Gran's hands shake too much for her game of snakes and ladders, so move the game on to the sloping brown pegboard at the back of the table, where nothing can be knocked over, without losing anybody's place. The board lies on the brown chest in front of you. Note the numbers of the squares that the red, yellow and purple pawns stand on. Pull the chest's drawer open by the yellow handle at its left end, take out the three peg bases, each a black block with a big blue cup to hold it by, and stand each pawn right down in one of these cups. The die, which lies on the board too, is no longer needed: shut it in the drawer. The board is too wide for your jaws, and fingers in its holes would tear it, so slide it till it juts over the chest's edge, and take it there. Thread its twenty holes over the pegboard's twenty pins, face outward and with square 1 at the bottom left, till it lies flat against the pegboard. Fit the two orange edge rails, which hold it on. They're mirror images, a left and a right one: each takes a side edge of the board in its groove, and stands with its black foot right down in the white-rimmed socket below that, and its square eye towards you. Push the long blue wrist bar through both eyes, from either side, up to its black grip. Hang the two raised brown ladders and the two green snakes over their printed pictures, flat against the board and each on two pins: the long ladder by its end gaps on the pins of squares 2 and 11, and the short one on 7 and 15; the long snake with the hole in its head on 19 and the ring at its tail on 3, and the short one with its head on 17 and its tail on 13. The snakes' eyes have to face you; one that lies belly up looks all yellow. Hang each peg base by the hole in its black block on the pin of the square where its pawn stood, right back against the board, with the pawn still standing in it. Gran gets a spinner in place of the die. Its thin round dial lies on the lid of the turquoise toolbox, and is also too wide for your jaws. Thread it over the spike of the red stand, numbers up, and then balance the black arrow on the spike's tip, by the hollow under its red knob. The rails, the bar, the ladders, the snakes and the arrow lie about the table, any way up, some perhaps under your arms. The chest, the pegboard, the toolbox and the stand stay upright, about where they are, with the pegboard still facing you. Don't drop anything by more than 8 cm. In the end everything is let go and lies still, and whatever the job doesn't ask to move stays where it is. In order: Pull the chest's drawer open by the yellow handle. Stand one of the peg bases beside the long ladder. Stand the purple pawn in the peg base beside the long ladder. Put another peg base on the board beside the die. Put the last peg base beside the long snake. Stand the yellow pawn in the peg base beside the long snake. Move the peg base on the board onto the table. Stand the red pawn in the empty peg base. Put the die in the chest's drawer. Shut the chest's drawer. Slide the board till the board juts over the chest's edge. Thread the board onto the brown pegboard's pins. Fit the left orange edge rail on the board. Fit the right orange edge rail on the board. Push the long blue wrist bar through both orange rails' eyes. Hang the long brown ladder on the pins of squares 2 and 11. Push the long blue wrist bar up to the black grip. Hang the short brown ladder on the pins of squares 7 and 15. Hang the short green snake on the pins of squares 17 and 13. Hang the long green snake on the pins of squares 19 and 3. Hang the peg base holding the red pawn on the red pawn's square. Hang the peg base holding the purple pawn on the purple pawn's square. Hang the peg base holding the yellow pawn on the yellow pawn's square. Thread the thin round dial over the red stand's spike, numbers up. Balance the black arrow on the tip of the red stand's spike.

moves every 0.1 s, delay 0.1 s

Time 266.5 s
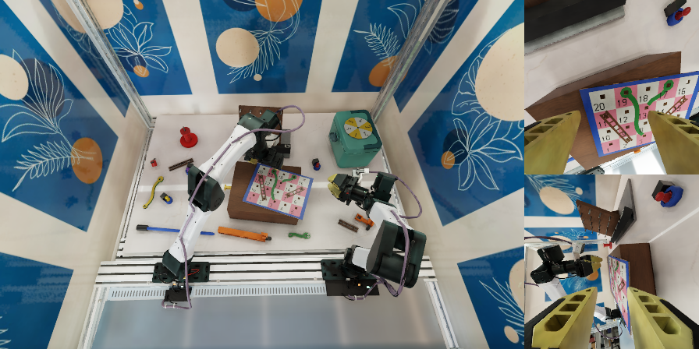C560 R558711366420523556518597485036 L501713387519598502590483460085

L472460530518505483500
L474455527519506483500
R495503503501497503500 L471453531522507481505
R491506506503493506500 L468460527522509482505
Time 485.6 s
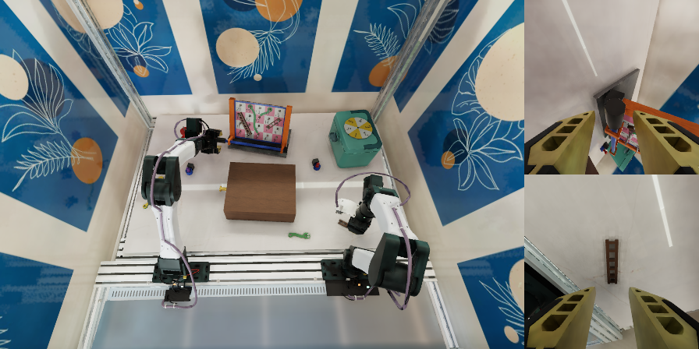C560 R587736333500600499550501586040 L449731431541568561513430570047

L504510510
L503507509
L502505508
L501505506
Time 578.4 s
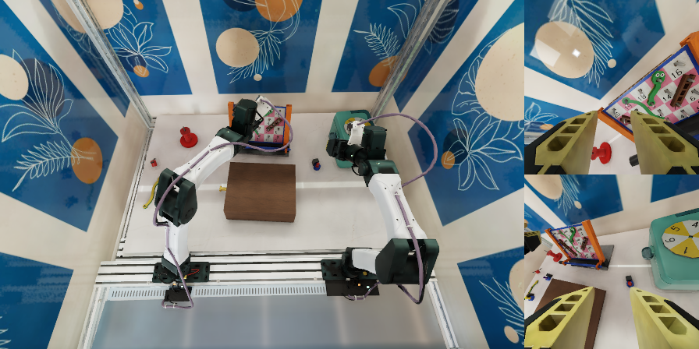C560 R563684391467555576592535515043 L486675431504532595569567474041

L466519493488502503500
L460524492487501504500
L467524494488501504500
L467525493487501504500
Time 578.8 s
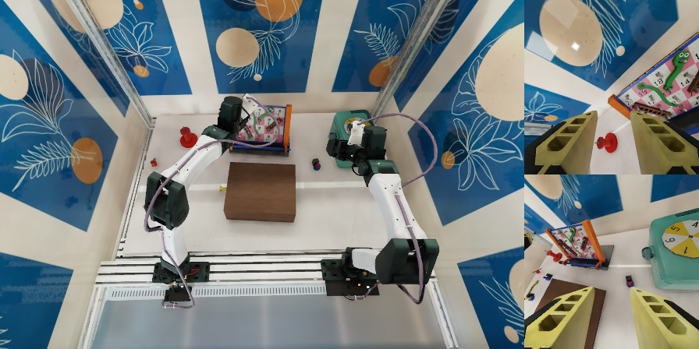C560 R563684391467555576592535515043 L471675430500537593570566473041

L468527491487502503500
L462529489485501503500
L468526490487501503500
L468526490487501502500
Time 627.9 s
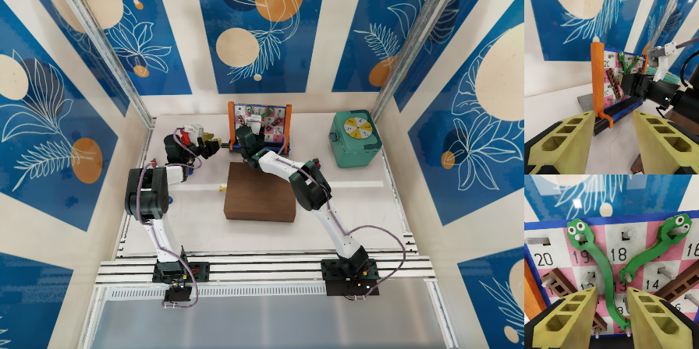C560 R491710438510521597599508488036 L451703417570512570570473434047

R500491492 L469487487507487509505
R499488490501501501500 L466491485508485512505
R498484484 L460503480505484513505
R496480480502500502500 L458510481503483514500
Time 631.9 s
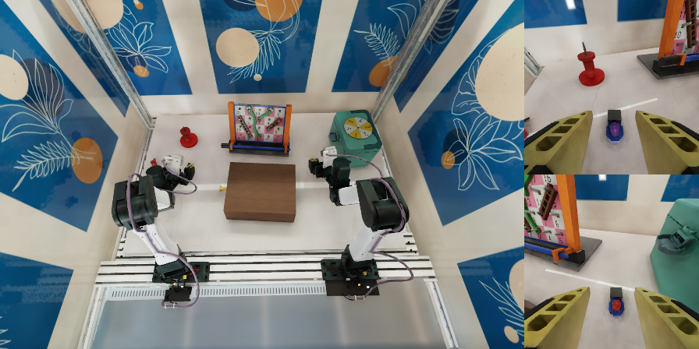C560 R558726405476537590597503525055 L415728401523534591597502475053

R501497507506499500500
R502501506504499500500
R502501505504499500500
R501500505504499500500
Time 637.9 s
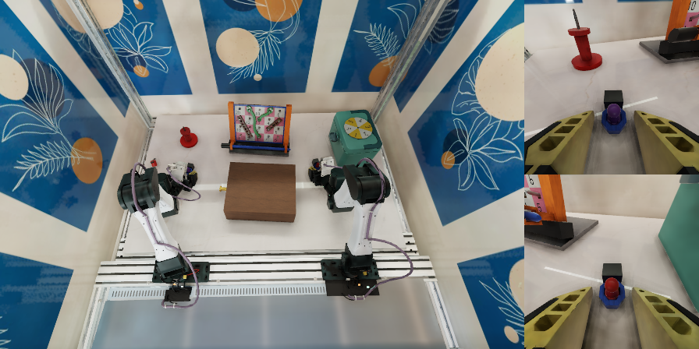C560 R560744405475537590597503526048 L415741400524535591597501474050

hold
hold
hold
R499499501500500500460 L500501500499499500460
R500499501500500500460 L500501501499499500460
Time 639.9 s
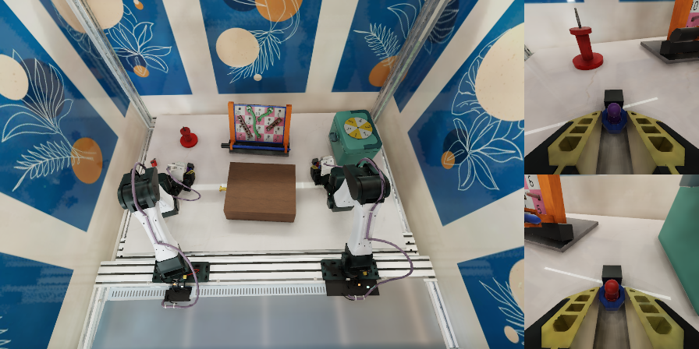C560 R560743406475536590597502526028 L415742400523535591597501476028

R493434527513503502490 L498432531513499503490
R489424531511505504490 L507417537512498502490
R487426530506507505490 L518416537509497500490
R483434525499509507490 L533430529500496496490
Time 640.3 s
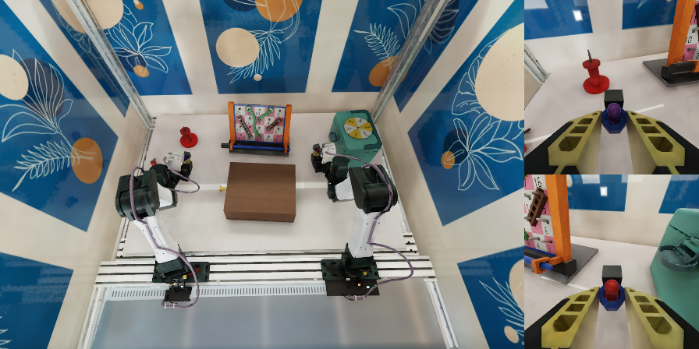C560 R558724416475524594597500525028 L415724408520526595597505478028

R482441522493512509490 L540443522493494493490
R484453514489513508490 L539459513489493493490
R486463508487513507490 L534469507488492494490
R489471503486513507490 L530476503488492496490
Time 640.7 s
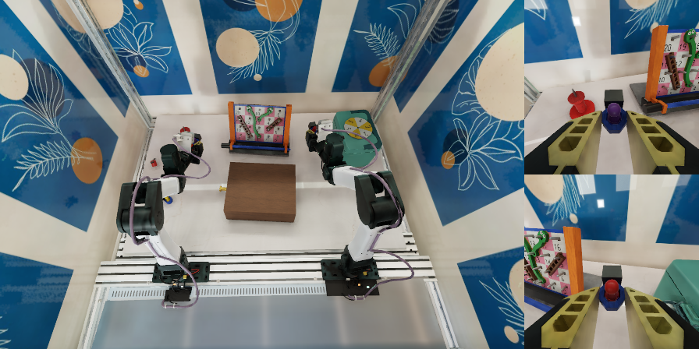C560 R551703424478521595598505521028 L429708415521526594598501478028

R495484500488511505490 L519481502491493497490
R492481496488511504490 L522478500493493498490
R487476492487511504490 L526474498494494499490
R480464491487512505490 L535468498494494499490
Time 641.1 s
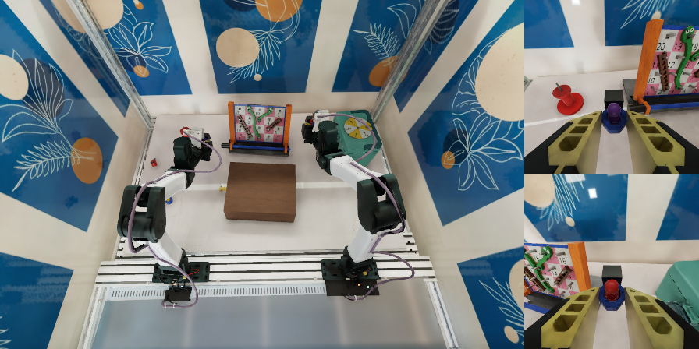C560 R546696425484531594598511513028 L439707415518538591598495483028

R486466491492510504490 L528466499498496499490
R487473486490511502490 L526471498497495500490
R486483481486513500490 L527478495495495501490
R479482479484513499490 L533480495494494501490
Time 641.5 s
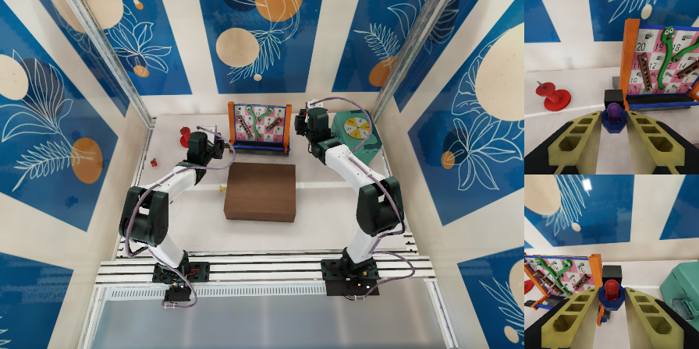C560 R538685424488542590599515506028 L452704413515547587599493486028

R483488483488511499490 L528480497496496501490
R482509486485511495490 L525491499495496502490
R478530487480511491490 L523504501492496504490
R477533489480511490490 L522509503492496505490
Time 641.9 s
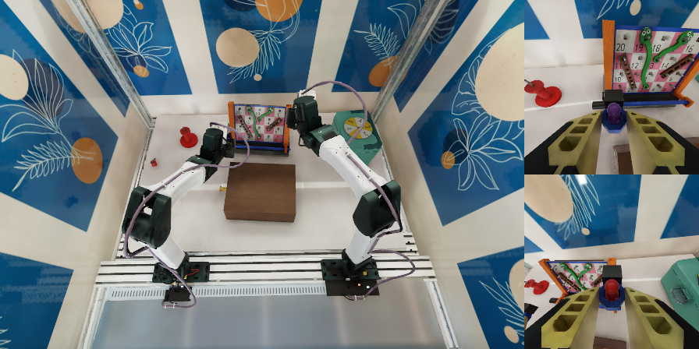C560 R529674419492549587599516500028 L463701411514552584599494488028

R473535493483508490490 L521518506491497506490
R481535498486508491490 L516521509491498506490
R490532503490508492490 L508516511494497505490
R495531507493507493490 L504513512496498504490
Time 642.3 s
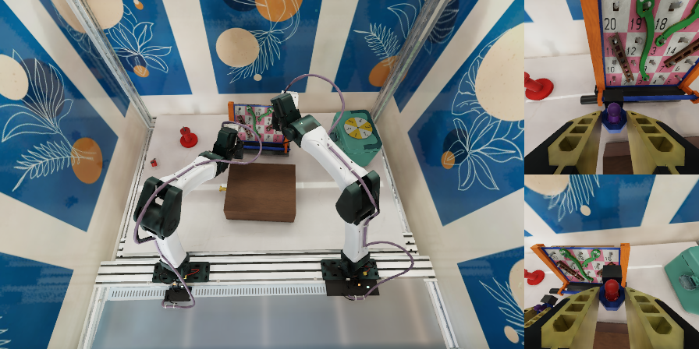C560 R519680418497562579600509497028 L469709412509562578599498490028

R498527509495506494490 L503508512498499502490
R497521513498506495490 L504504515499499501490
R497518512499505496490 L503501515
R500516512500505497490 L502499514
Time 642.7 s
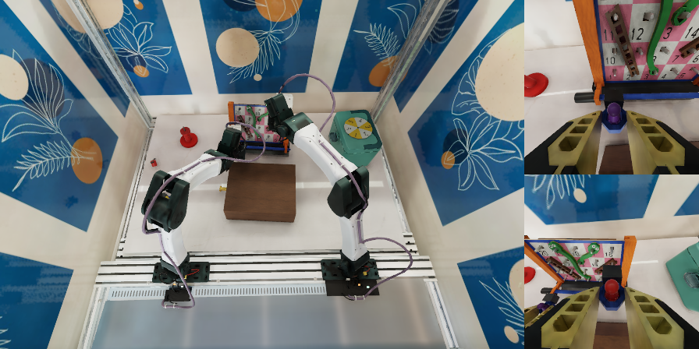C560 R517686421500566575600505495028 L470716414507566575600500491028

R502515511500505497490 L502497513
R503513512500505497490 L503496514
R501512512500504497490 L503495516
R503513512500504497490 L503495516503500500490
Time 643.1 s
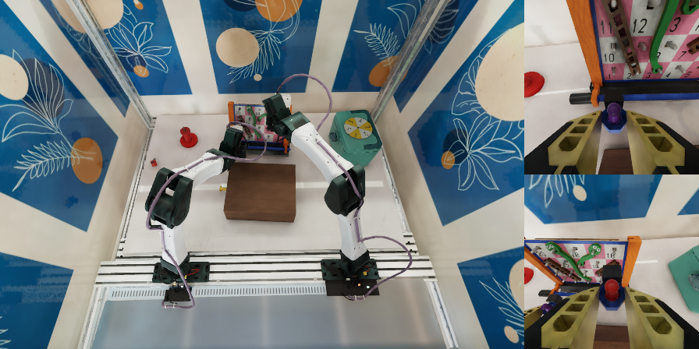C560 R515688423501566575600505495028 L471719416506567574600501491028

R505515512500504497490 L502494516503500500490
R505515510499504497490 L502492515504500500490
R504513508500504497490 L501489513504500499490
R502511507500504497490 L501487512504500499490
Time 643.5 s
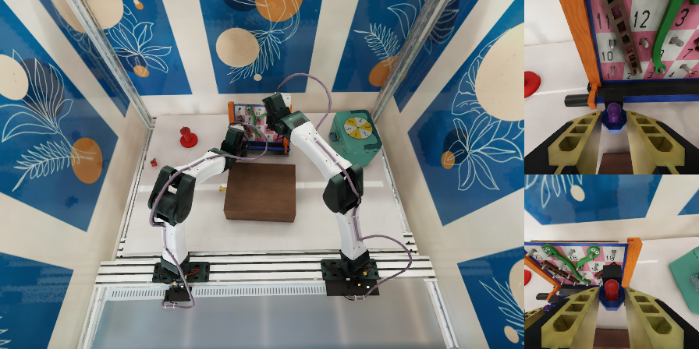C560 R516689424501566575600505494028 L471721417506568573600501491028

R502510505500503497490 L501487512504500499490
R502510505500503497490 L501487512504500499490
R502511505500503497490 L500487512504500499490
R502511505500503497490 L500487512504500499490
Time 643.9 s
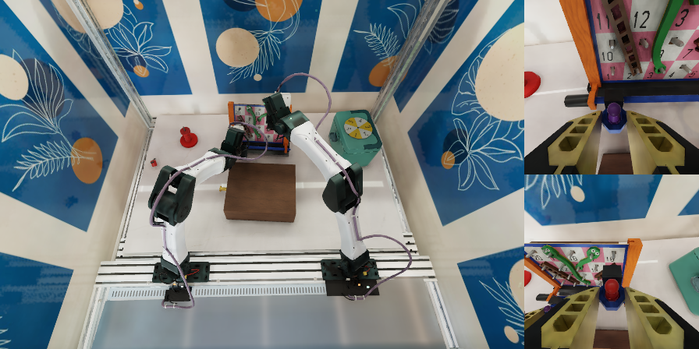C560 R516689425501566575600505494028 L471720417506568573600501491028

R502511505500503497490 L500489510504500500490
R502511505500503497490 L501493507
R502511505500503497490 L501493507
R502510504500503497490 L501493507
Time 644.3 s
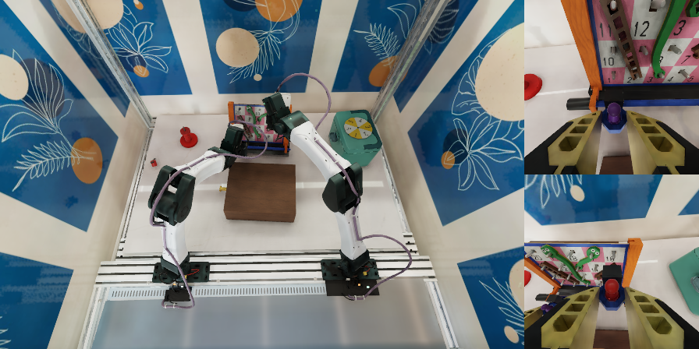C560 R516689425502566575600504494028 L471719418506567574600501491028

R502506503500503498490 L501493507
R502500502 L501493507
R501497501 L501493507
R501497501 L501493507
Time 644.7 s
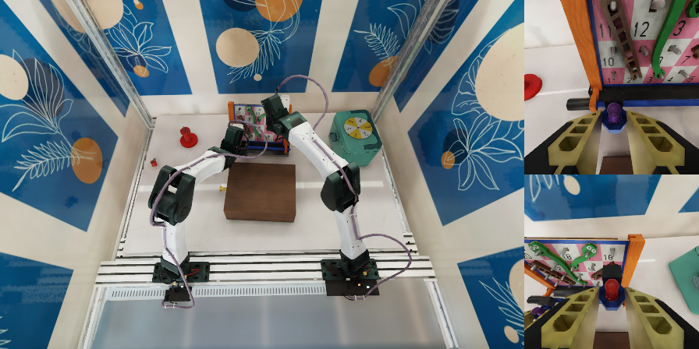C560 R516692426504567574600502493028 L471719418506567574600501491028

R501498500 L501494506
L500496504
L499498503
L499498502
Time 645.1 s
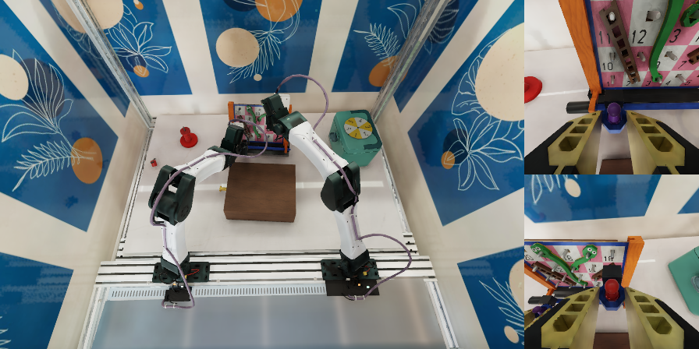C560 R516691426504566575600502492028 L472718419506566575600500491028

L499498502
L499498502
L499498502
R501502499 L499498502
L499499502
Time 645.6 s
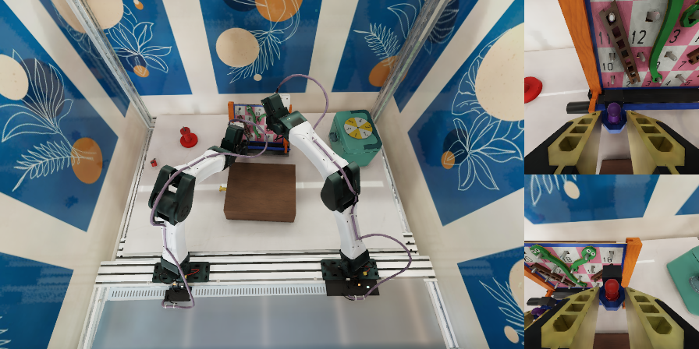C560 R516691426505566575600502492028 L472718419506566575600501491028

hold
hold
hold
hold
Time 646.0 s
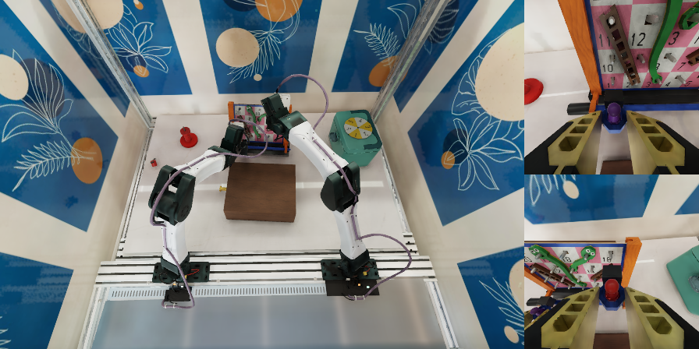C560 R517691426505566575600502491028 L472717420506565576600501491028

R499503503 L500503503
R499505505 L500505505
R498505506 L500506506500501499490
R498504507 L500505507
R499500508 L502503507
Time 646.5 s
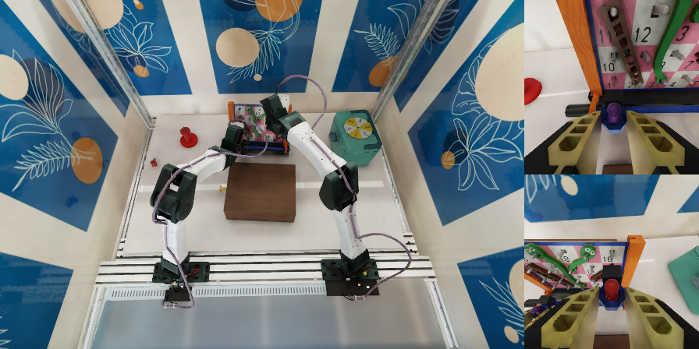C560 R516693427506567574600501491028 L471720421505566575600502492028

R500499508 L504502507
R502499508 L506502507
R503500506 L505501504
R503500504 L504499502
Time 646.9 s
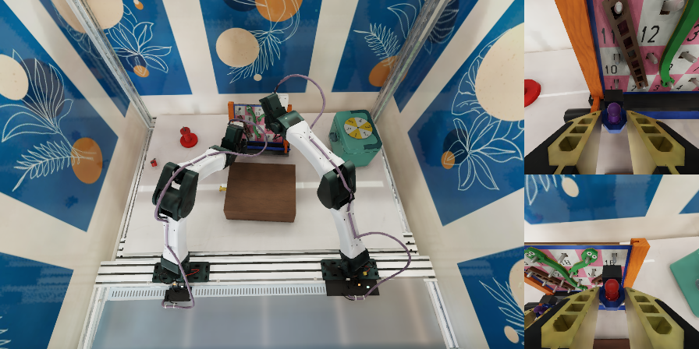C560 R515693429506566575600502491028 L470721423505565576600502492028

R502500502 L504499500
R501499502 L505499500
R501499502 L505499500
R501499502 L505499500
R501499502 L505499500
R501499502 L505499500
R501499502 L505499499
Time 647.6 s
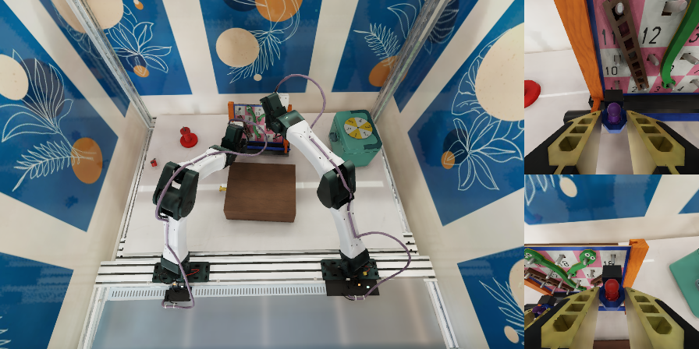C560 R516693429506566575600502490028 L470721424505565576600502492028

L504500499
L503500499
L502500499
R498501499 L502500499
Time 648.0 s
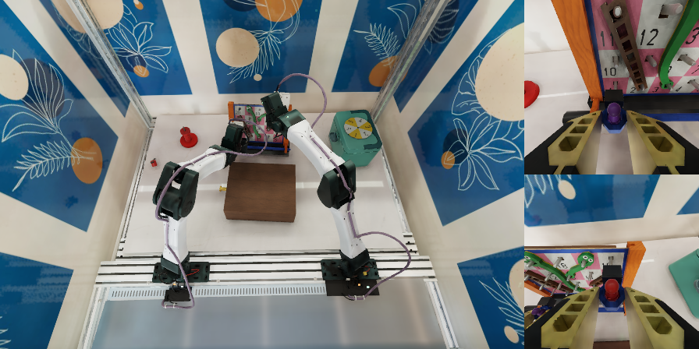C560 R517693430506566575599502490028 L471721424506565576600501492028

R497501499
R498500499
R498500499
R498501500 L502501500
R498501501 L502501501
R498501502 L502502502
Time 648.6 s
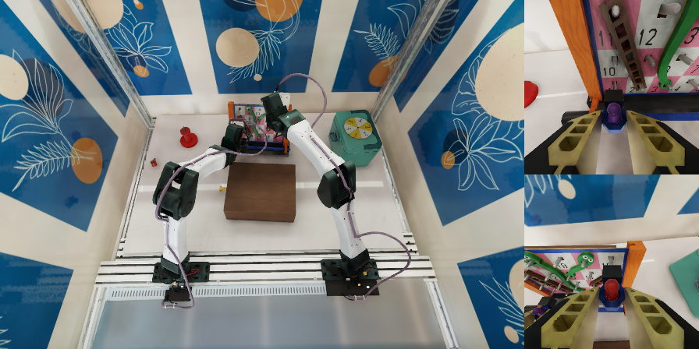C560 R516693430506566575599502490029 L471721424506565576600501491028

R499502503 L503502502
R499502502 L502502501
L502502500
hold
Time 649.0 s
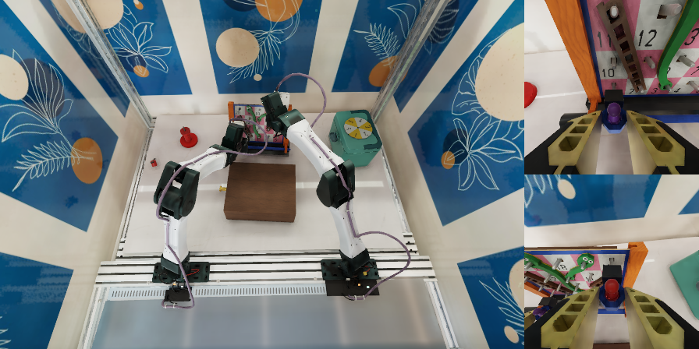C560 R516694431506566575599502490029 L471721425506565576600501491028

hold
hold
hold
hold
hold
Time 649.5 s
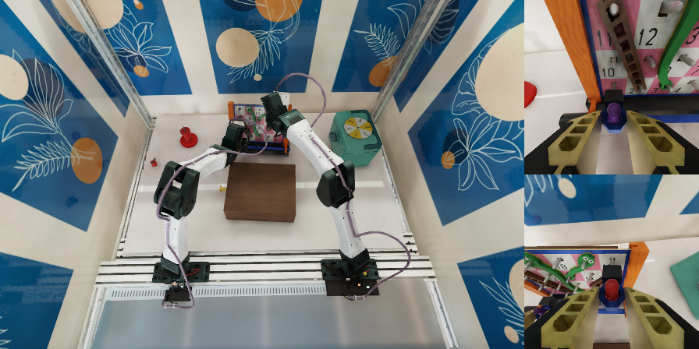C560 R516694431506566575600502491029 L471721425506565576600501491028

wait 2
R500500501 L500500501
R501500502 L500500502
R501500503 L500501502
R501502503 L501502502
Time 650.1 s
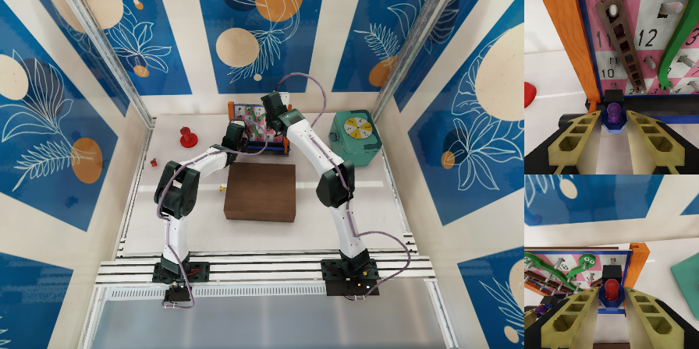C560 R516693431505566575600502491029 L472721425506565576600501491028

R501503504 L500502502
R502503504 L501502502
R501502503 L501502502
R501501502 L501502502
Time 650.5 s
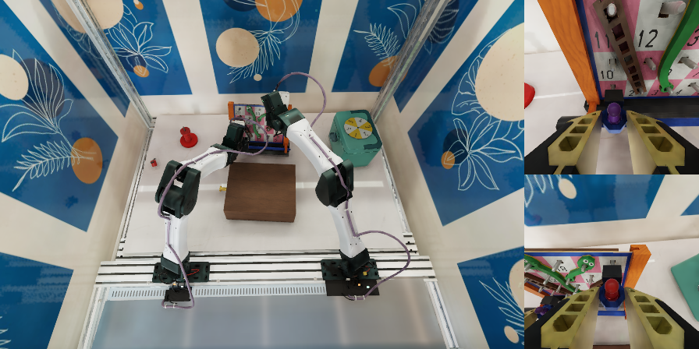C560 R516694432505566575600502491029 L472722426506565576600501491028

L500502502
hold
hold
hold
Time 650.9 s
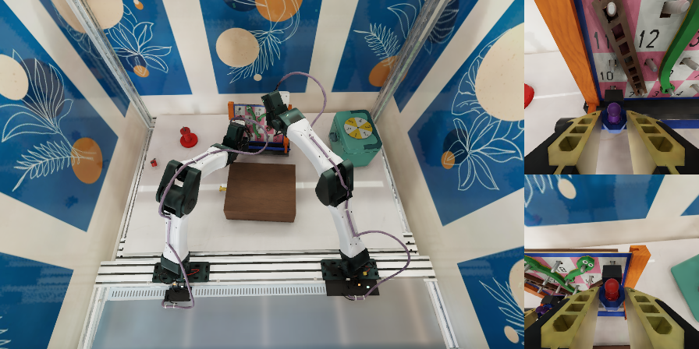C560 R516694432505566575600502491029 L472722426506565576600501491028

hold
R501501502 L500501502
R501501503 L500502504
R501502505 L500502505
R500502505 L500502505
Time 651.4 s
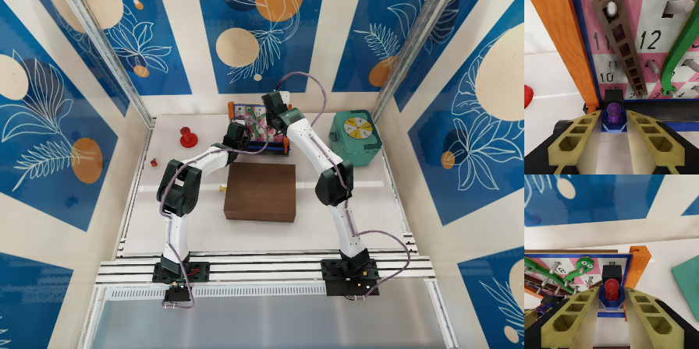C560 R516694433505566575600502491029 L472722427506565576600501491028

R500503505 L500502505
R501502504 L500502506
R501502504 L500502504
R501502504
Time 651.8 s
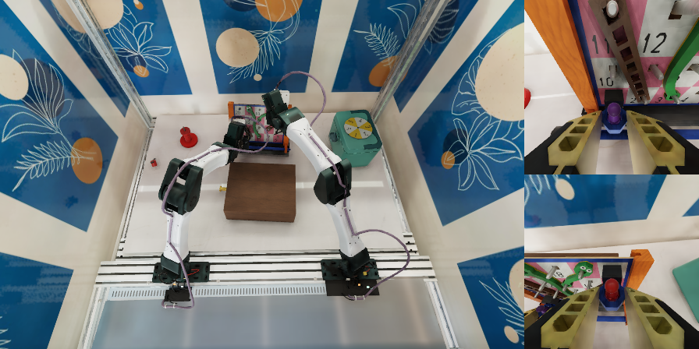C560 R517695435505566575600502491029 L472723429506565576600501492028

R501502503
hold
hold
hold
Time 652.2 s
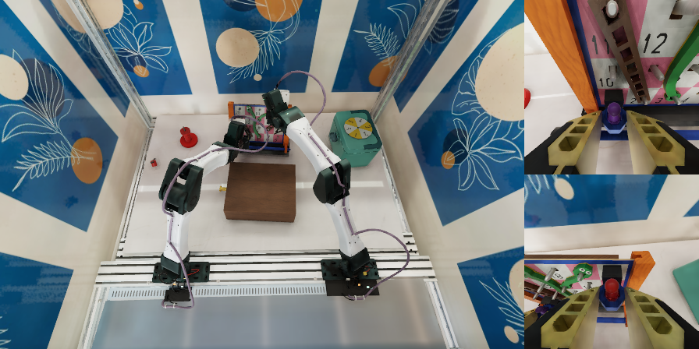C560 R517695436505566575600502491029 L472723430506565576600501492028

hold
R500501501501500499514 L500501500500501499514
R500501501501500499513 L500500500500501499513
R501501501501501499512 L500501500500501499512
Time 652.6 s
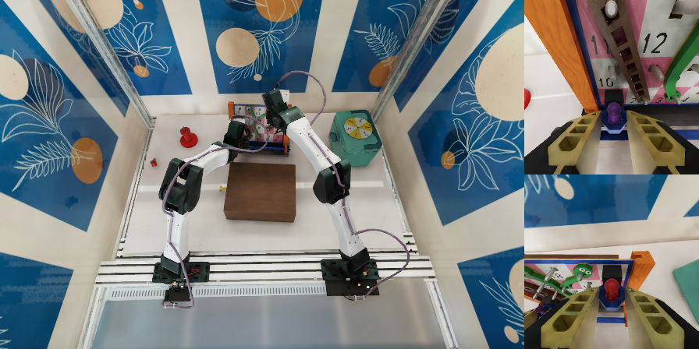C560 R517695436505566575600502491035 L473723430507565576600501491034

hold
L497500500
L496500500
R500497498 L496496500
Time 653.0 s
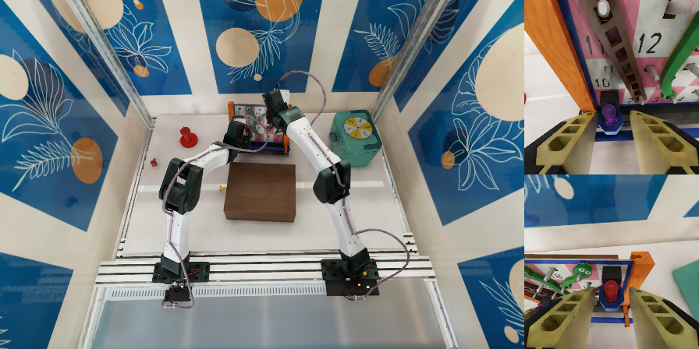C560 R517695436505566575600502491041 L473723430509565575599499489040

R500493496501501500500 L496492499501498500500
R500490493 L495489499502498500500
R500485490502501501500 L495488497
R500480484 L494482493503498500500
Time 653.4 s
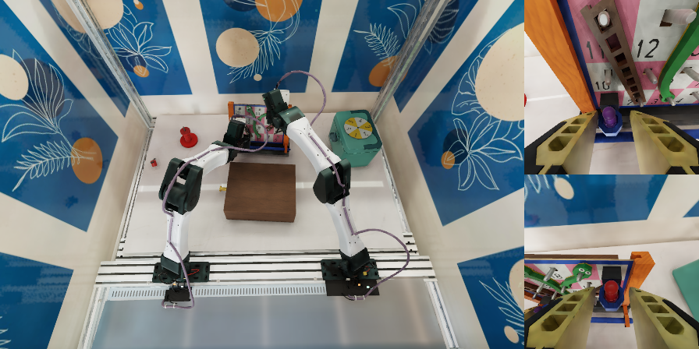C560 R517695436505566575600502491041 L473722430509565576599499489040

R501475478 L493476490503498499500
R502468480504501502500 L493475488503498499500
R500463484505501502500 L493473486503498499500
R499465487506502503500 L492476485502498500500
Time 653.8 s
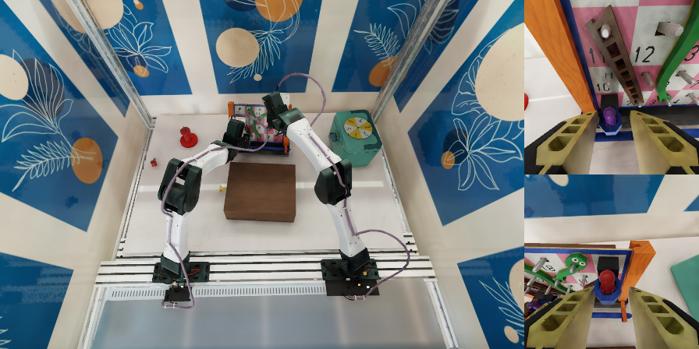C560 R518698433506569572600499492041 L473721430509564576599499489040

R499471490505502502500 L492481484
R500473490504502502500 L492484483
R500473490504502502500 L493488483
R500473490504502503500 L493490484
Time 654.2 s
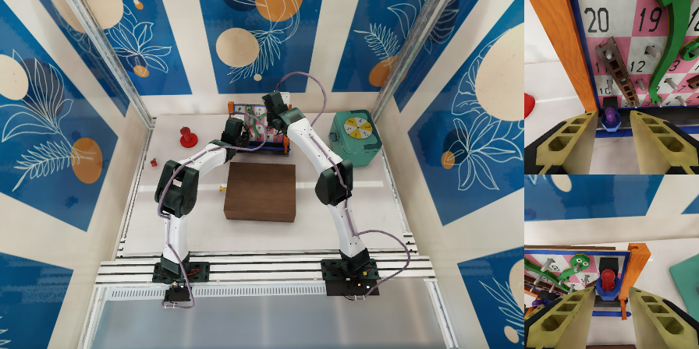C560 R518696433506568573600500492041 L473716429510562578599498489040

R500473490504502503500 L493493484
R500473490504501502500 L493494484
R500473490504501503500 L493494484
R500473490504502503500 L494493485
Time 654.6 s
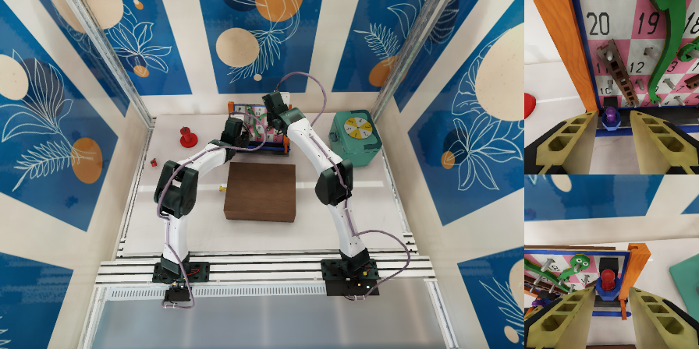C560 R518696433506568573600500492041 L473715429510561578599498489040

R500473490504502503500 L494493485
R500473490504502503500 L494493485
R500473490504501503500 L494493485
R500473490504502503500 L494493485
R500475491504501502500 L494493488
R500479492503501502500 L495494494
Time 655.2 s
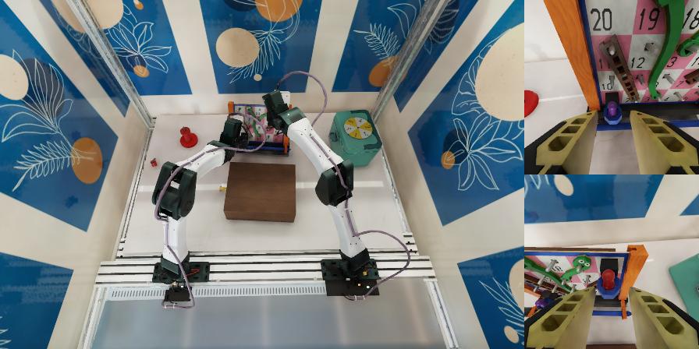C560 R517694432506567574600501492041 L472714427510562578599498489040

R500481492503501502500 L496499497
R500481492503501502500 L497504498
R500481492503501501500 L497504498
R500481492503501501500 L497503498
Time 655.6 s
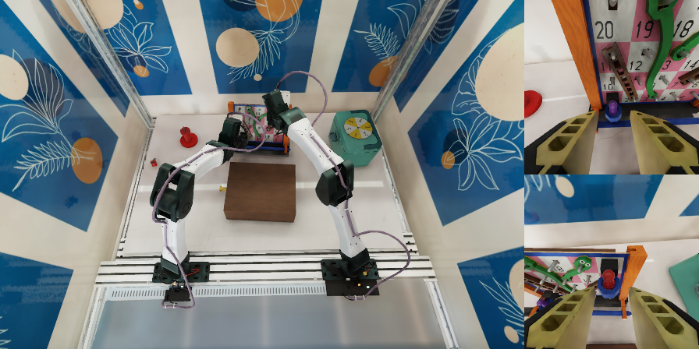C560 R517694432506567574600501492041 L472713426510562578599498489040

R500481492503501501500 L497503498
R501482492503501502500 L497503498
R501482492503501502500 L496503499
R501484493502501502500 L496503499
R500489496 L497503499
R500494496 L497503498
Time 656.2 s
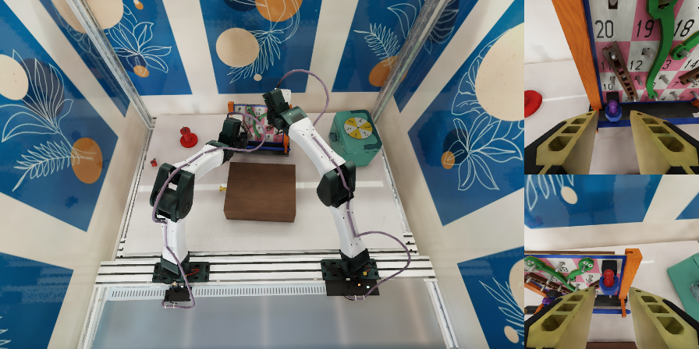C560 R517690431505566575600502492041 L472713426510562578599498489040

R500494496 L497503498
R500494496 L497503498
R500494496 L497503498
R500493496 L497503498
R500494496 L497502499
R500494496 L497501500
R500494496 L498500500
